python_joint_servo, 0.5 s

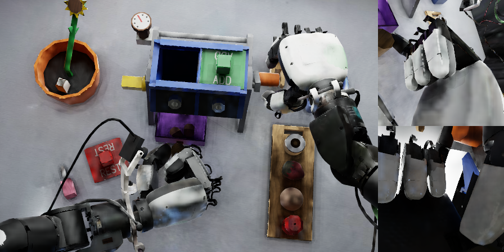R joints -33 -75 77 52 30 -94, 553 -79 79, 11 76 -64, -98 -1 -18, 37, tips 44 105 69, 46 42 75, 27 74 5, 40 74 -9, 51 73 -27. L joints 54 -72 60 20 -36 137, 421 62 44, 51 1 -86, 1 -100 0, 21, tips 36 -96 68, 35 -48 70, 12 -75 5, 24 -76 -10, 38 -78 -26. Camera 229 24 890, 27 3 -96, 11 -99 0
right.servo_j([-0.578, -1.317, 1.346, 0.905, 0.521, -1.642])
right.gripper.move(0.037)
right.move_thumb(0.044, 0.105, 0.069)
right.move_index(0.046, 0.042, 0.075)
right.move_middle(0.027, 0.074, 0.005)
right.move_ring(0.040, 0.074, -0.009)
right.move_little(0.051, 0.073, -0.027)
left.servo_j([0.945, -1.259, 1.047, 0.350, -0.634, 2.396])
left.gripper.move(0.021)
left.move_thumb(0.036, -0.096, 0.068)
left.move_index(0.035, -0.048, 0.070)
left.move_middle(0.012, -0.075, 0.005)
left.move_ring(0.024, -0.076, -0.010)
left.move_little(0.038, -0.078, -0.026)

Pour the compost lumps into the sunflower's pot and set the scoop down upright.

right.gripper.move(0.044)
right.move_thumb(0.044, 0.104, 0.069)
right.move_index(0.046, 0.043, 0.075)
left.servo_j([0.912, -1.191, 0.905, 0.266, -0.559, 2.428])
left.gripper.move(0.000)
